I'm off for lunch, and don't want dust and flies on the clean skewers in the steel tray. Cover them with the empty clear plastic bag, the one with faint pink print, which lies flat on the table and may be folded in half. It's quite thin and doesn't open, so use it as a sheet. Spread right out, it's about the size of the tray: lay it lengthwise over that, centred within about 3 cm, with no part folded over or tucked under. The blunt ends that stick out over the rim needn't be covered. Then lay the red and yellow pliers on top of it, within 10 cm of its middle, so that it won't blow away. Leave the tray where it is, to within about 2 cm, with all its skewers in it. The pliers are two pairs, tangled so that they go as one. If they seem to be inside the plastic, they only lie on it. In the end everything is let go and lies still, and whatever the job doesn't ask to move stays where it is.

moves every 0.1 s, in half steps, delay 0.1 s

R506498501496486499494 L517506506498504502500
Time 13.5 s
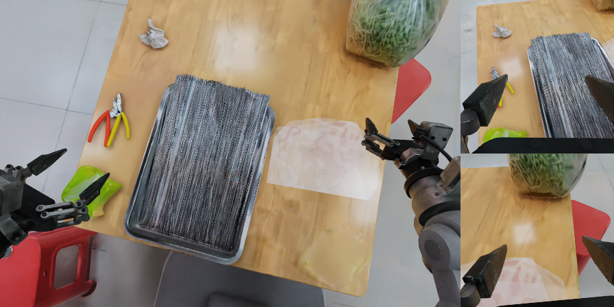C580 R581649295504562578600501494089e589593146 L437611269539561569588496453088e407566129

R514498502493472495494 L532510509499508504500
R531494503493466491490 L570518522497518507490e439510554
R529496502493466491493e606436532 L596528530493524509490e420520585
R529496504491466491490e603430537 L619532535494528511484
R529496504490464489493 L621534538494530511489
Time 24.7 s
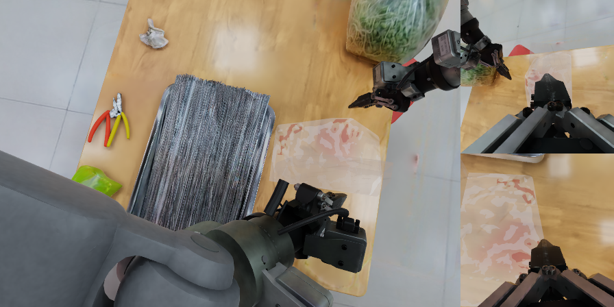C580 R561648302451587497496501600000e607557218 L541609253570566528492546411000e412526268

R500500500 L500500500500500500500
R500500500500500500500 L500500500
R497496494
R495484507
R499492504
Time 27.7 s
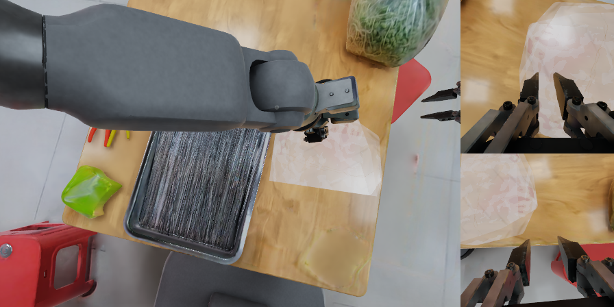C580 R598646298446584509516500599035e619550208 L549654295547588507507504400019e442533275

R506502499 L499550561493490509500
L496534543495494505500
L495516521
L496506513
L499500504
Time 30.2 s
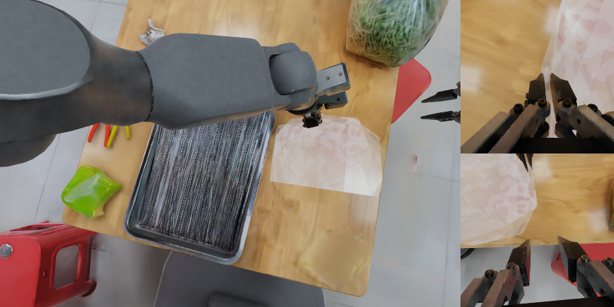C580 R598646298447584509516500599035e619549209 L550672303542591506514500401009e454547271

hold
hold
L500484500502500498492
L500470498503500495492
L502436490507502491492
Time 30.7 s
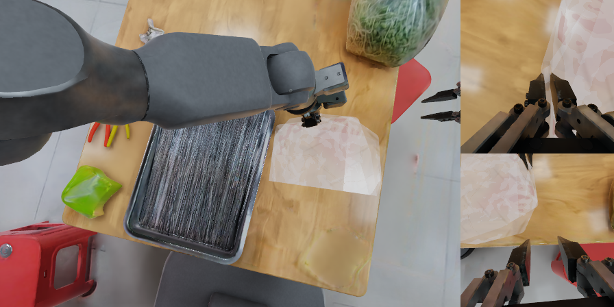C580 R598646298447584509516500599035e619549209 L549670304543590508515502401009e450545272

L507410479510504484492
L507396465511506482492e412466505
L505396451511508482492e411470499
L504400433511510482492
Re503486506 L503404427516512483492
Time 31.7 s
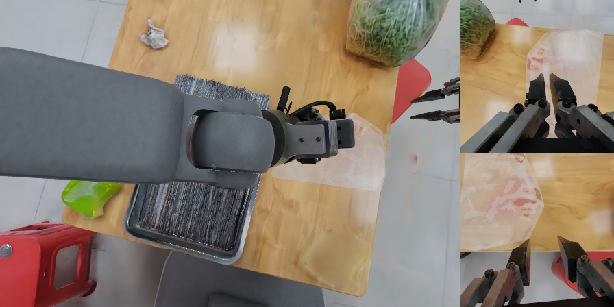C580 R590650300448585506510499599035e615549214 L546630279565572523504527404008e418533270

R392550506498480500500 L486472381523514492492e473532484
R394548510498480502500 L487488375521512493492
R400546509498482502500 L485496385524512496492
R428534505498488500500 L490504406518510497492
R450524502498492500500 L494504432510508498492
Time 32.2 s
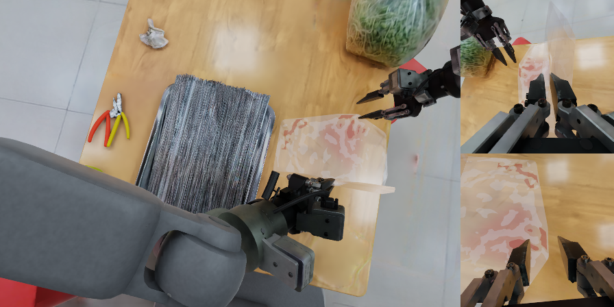C580 R566660302447585497494500600035e604554223 L542626255571562533498549413008e415539267

R478514501 L497504468
R490508500 L502500486
R497504496 L503498495
R497502496 L503498495
R495502497 L501498496
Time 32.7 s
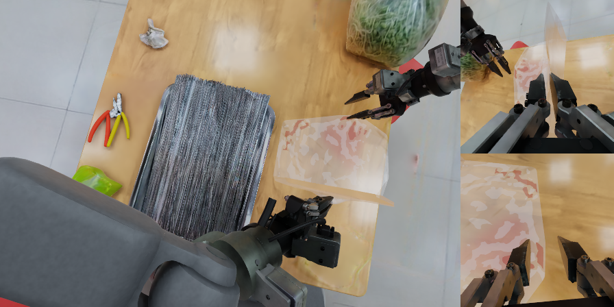C580 R564662303447585496493500600035e601556225 L542627251572562533496550414008e416542267

R495502497
R496502499
hold
hold
hold
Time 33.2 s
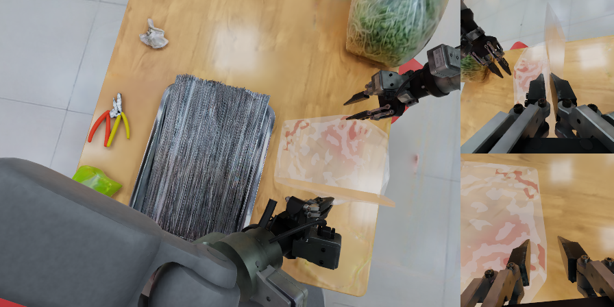C580 R564662302447585496493501600035e600556225 L542627251572562533496550414009e417542267

hold
R502518498 L506502499501500504492
R503536495500504500500 L512506498501500506492
R503542493 L518504497501500506492
R503538493 L514508502503498508492e552486520
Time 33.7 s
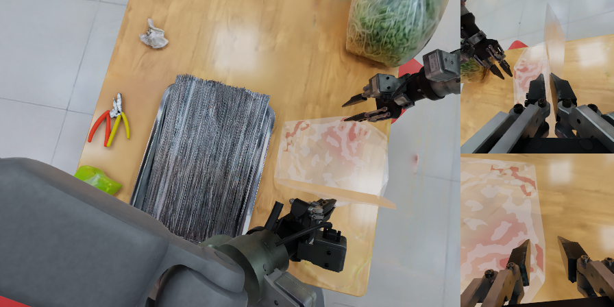C580 R564667301447585496494501600035e598558226 L543628250569564533494550414009e420542268

R502530498 L510504502e548472523
R502526500 L505500505
R504514499 L497502507
R502506500e502500498 L499502504e505490505
R502502502500502500465 L499502504e505490503
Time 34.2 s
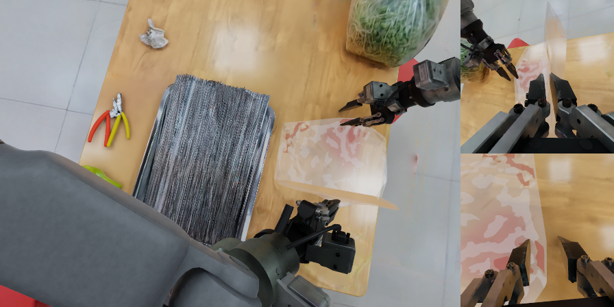C580 R564672301447585496494501600035e594561227 L545628250568565534494551414009e426540271

R502500502500502500465
R502500502502502500474
R500500502502500500492
R502500500500500500492
R502500500500500500492
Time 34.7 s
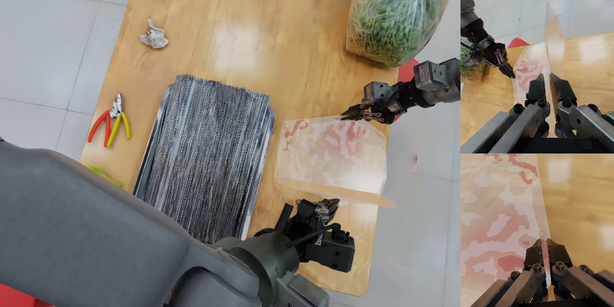C580 R564672301447585497495500600008e594561226 L545628250568565534494551414009e427539271

hold
hold
hold
hold
R500482500 L500488500
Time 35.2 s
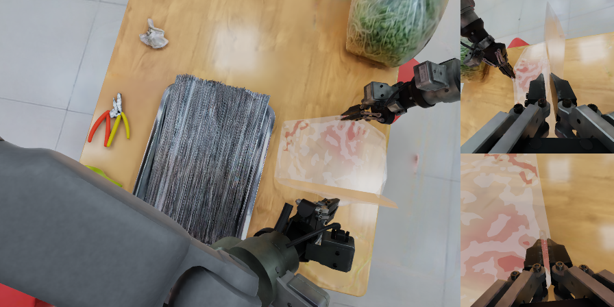C580 R564672301447585497495500600008e596560226 L545628250568565534494551414009e427538272

R500466500500500498492 L500476500
R501454504 L502468500e512460512
R499452506 L502466500e516452514
R499454504500500498492 L504466497
R501454504 L501468496
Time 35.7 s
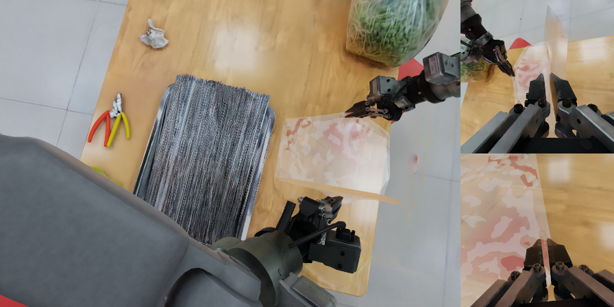C580 R565663301448585497496501600008e602556223 L544622251568565534494551414009e429532273

R499468504 L502478498e509470507
R499486504 L502490498e509478505
R498496500 L501496496
L501498494
L501498496
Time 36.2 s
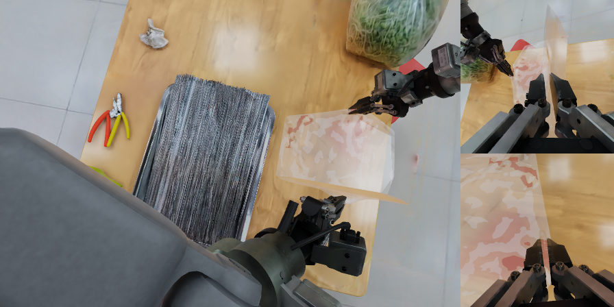C580 R564660301448585497496501600008e605554222 L544619251568565534494551414009e430528274

L501498496
L501498496
hold
hold
hold
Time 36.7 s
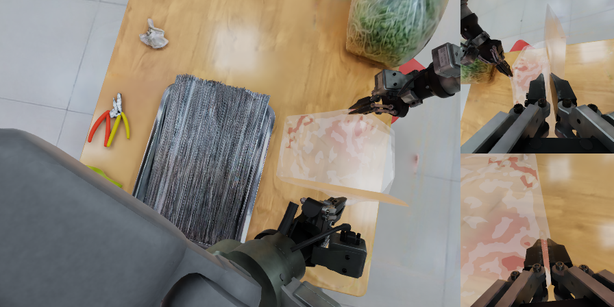C580 R564660301448585497496501600008e605554222 L544619251568565534494551414009e429528274

hold
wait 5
R498488502 L496492503
R495476505500500498492 L495484505498502500492
R485450510 L483466511496502501492e484438502
R476430514501500496492 L476452516496500501492e475420498
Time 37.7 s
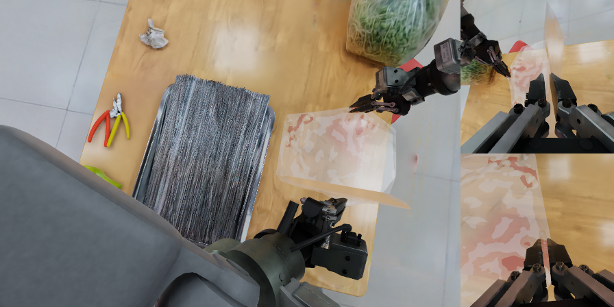C580 R563655302449586497496502600009e606551222 L543616251568566532493549413009e426524273

R458426517 L455454511500502500492
R442434515502500498492 L438462503504504499492
R421454510502502498492 L412482491510504498492
R411468512 L398494483514506498492
R400482509502502500492 L384512471514504500492
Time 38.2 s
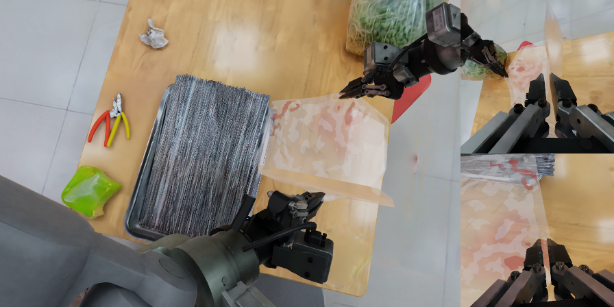C580 R549642305452588499500501600009e608547224 L527608251571562533490556418009e412511269

R397488512 L381518476518502499492
R396494510500502500492 L380528470518502499492
R397496512 L378534472518502499492
R398498507500502502492 L380540470520502497492e430520450
R398500505 L381544474522502499492e429530446
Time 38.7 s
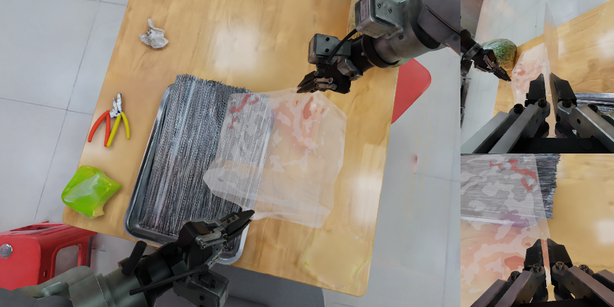C580 R526640309452588501503501600009e600548229 L500611245576550542490573432009e396512259

R401504501500502500492 L378552472522500499492
R405506500 L381552474524500498492
R407508498500502500492 L382560469524502498492
R411510497 L386560469524502498492e433550421
R420514496498502502492 L396564471526502498492e429556408
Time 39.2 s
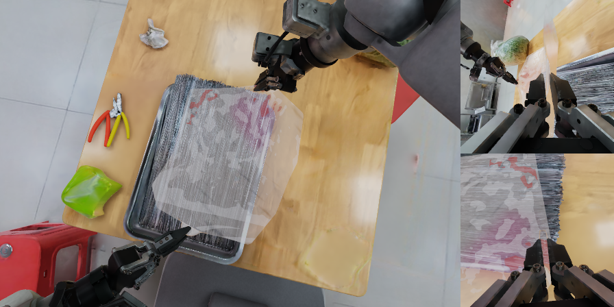C580 R504641309453588502506501600009e590551235 L474621237580535549493586450009e383525247

R429516497 L405566476526500498492
R445524496500502500492 L424570477528502496492
R455528495 L435576473528502496492e497600456
R467534495 L451576473526502498492e493594438
R475536498500502500492 L456572478526500498492
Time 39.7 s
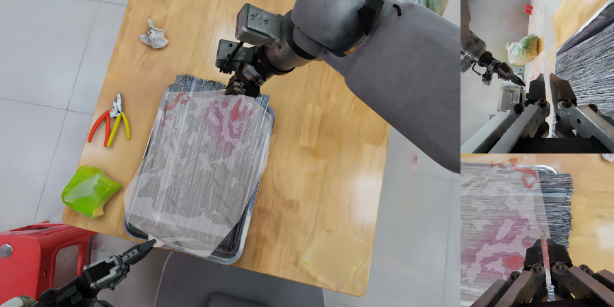C580 R491645309452588503507501600009e581555237 L458636231582518555498596472009e376544231

R486538498 L471564484524500496492
R492538499500500502492 L476562487520500497492
R496538501 L483554493518498497492
R498538500500500502492 L485550494518498497492
R498528498 L488538498512498500492
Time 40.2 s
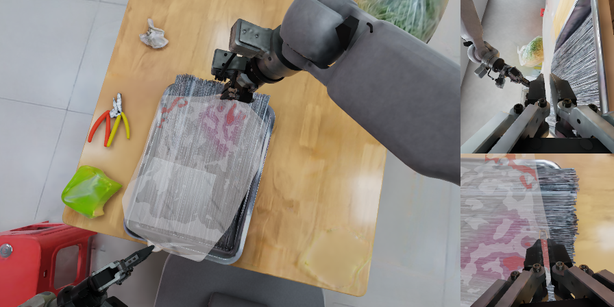C580 R489653310451587503508501600009e577558237 L455648227583503556503599490009e374559211

R498520498 L486528500508498501492
R498512498 L490512503e499510470
R498508498 L490508503
R498506498 L492504503
R500506498 L494504501
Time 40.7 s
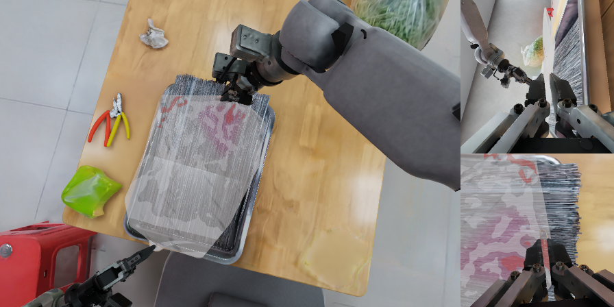C580 R489655310451587503508501600009e576560236 L454651227583501556503600494009e375564201

R500506498 L496502501
R500504498 L496502501
L496502503
hold
hold
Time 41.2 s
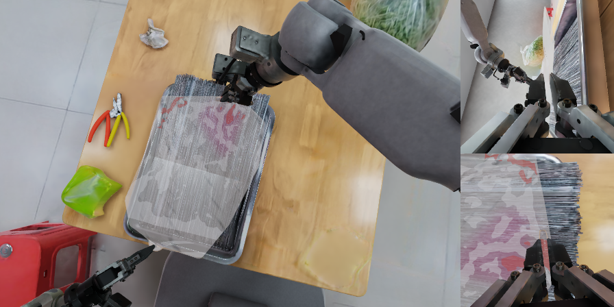C580 R489655310451587503508501600009e575560236 L453652227582501557503600494009e375564201

hold
hold
hold
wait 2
L500508498504500499492
L500514498506500499492
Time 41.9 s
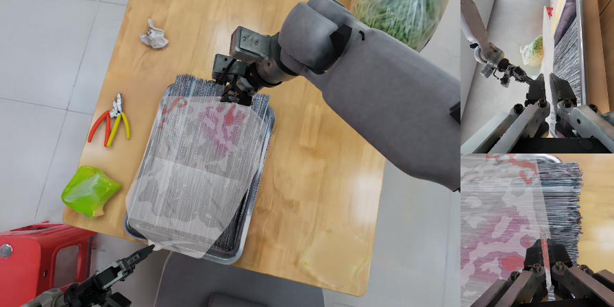C580 R489656309451587503508501600009e575560236 L453652228583501556503600495009e375565199

L499520496508498499492
L497520496508498499492
L496514499504498499514
L496506501502498502514
L500500500502500500512
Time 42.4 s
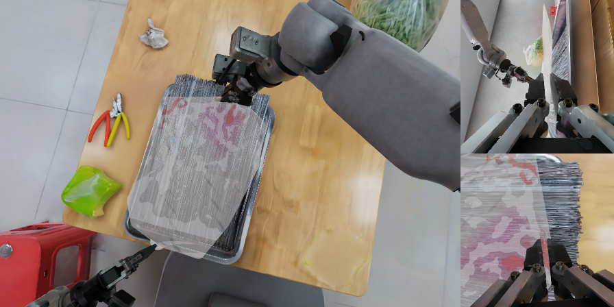C580 R489656309451587503508501600009e575560236 L453656228582497557503600500017e377568191

L503500495500502500505
hold
hold
hold
hold
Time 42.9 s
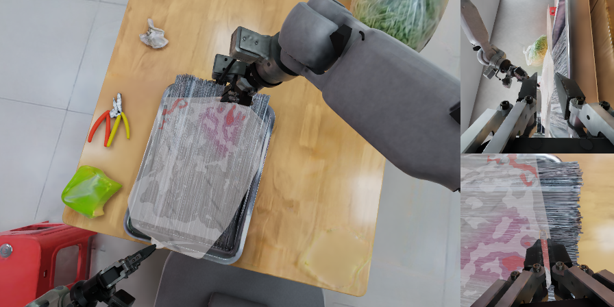C580 R489656309451587503508501600009e575560236 L453656227582497557504600500021e377568189

hold
L493500495
L484500490
L471494484
L461488482
R500500500500500502516 L460476490487486496500
R500500500500500502516 L460466500476476491500
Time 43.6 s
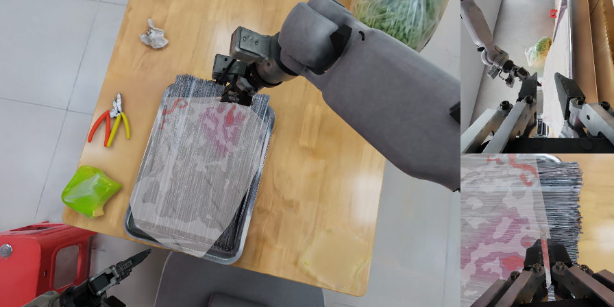C580 R488655309450587503507501600010e576560236 L446653225580499559504600497021e374563182

R502502500500500500514 L476454502472478488500
R502502502500500500505 L481450509470478488500e467430483
R504490501 L487452520472478486500e471432484
R506478501 L486456526472478486500
R525458502 L484466539472478488500
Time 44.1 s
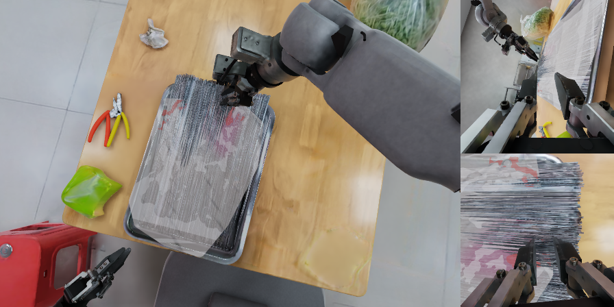C580 R489654309450587503507501600023e578559236 L439643229567509574517595473021e367549179

R543446504 L484472543472478488500
R567448502 L489476546472478488500e484452513
R580454496 L489478548472478488500e486452516
R596466491500500500507e575468476 L487478550474478488500
R605472488500500500507e574470470 L487478550474478488500
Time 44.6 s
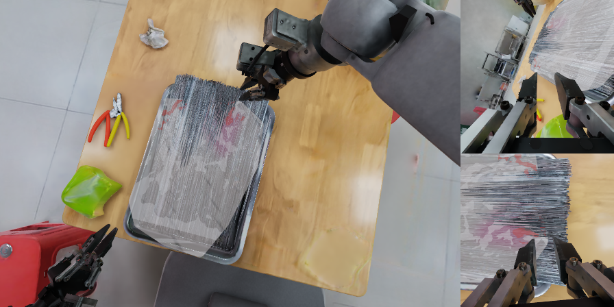C580 R505644308450586503507501600024e591554232 L434639241551524582532583455021e363536186

R613478487500500498509 L487478550472478488500
R611480485500500498505 L491478548472480486500
R609478487502500500506 L493478548474480486500
R609478487 L491478548474478488500
R605480488500500500506 L491482550472478488500
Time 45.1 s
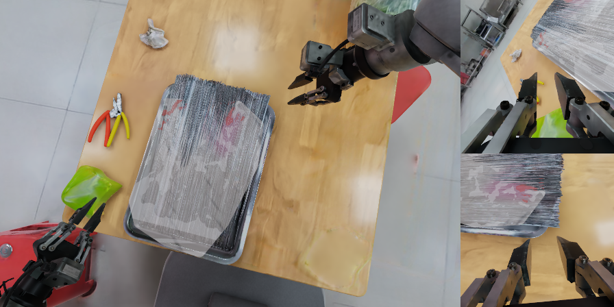C580 R532639304450587502507501600035e607548224 L428635254536541583551567445021e362523200

R598480491 L493484550472480488500
R572484495 L494494554474480488500
R552490498 L496502555474480488500
R522494499 L495512557474480488500
R508496501 L495518561476480487500
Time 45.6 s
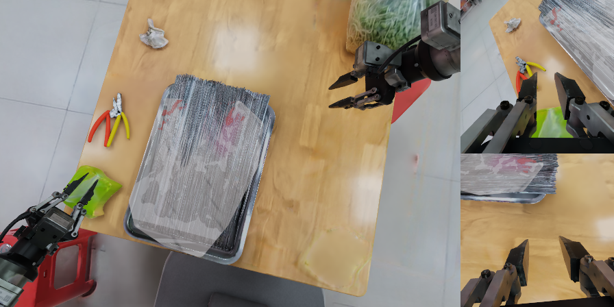C580 R547636302450587502507502600038e614545218 L424637266525560576568545442021e364511213

R500496502 L494522564476478489500
R500496502 L492522564476478489500
R500496502 L490520566476478489500e500500498
R500496502 L484524569476478491500e494516487
L486526569476478491500
